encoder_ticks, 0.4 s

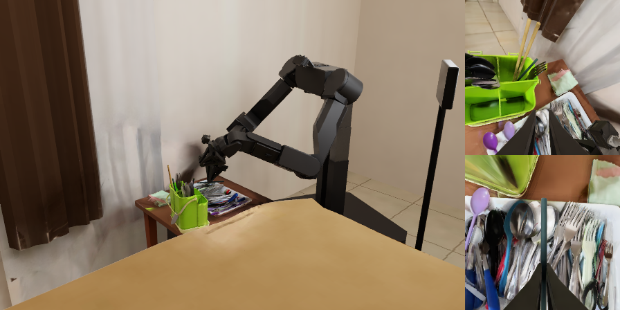R joints -43 10 63 -73 -39 -29 64, 523 -14 102, 41 13 -90, 39 -92 5, 5. L joints 32 -11 -24 86 38 22 -56, 589 101 235, 72 -35 -60, -15 -92 36, 14. Camera 1048 1676 868, -33 -88 -34, -94 35 0
1563,2157,2768,1219,1607,1721,2779,5,2418,1923,1776,3030,2479,2295,1410,14

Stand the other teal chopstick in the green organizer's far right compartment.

1586,2229,2707,1158,1503,1904,2663,0,2374,1893,1855,3078,2655,2211,1346,33
